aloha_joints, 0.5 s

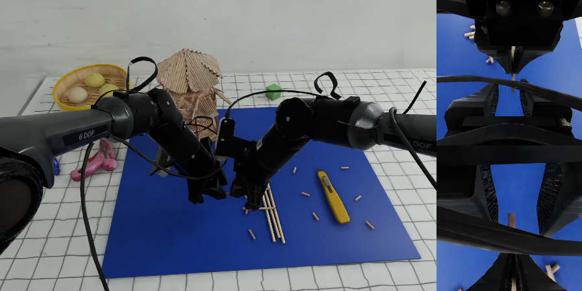R joints 35 113 -81 23 48 -57, 315 16 70, 3 39 -92, 99 -14 -2, 3. L joints -25 112 -77 -35 56 -87, 324 49 69, -9 -49 -87, -99 13 3, 25. Camera 27 60 535, 66 -2 -75, -3 -100 0
[-0.430, 1.947, -1.337, -0.610, 0.983, -1.520, 0.25, 0.614, 1.976, -1.410, 0.399, 0.831, -0.997, 0.03]

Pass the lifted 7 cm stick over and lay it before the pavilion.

[-0.432, 1.952, -1.327, -0.611, 0.979, -1.502, 0.24, 0.614, 1.976, -1.410, 0.399, 0.831, -0.997, 0.00]
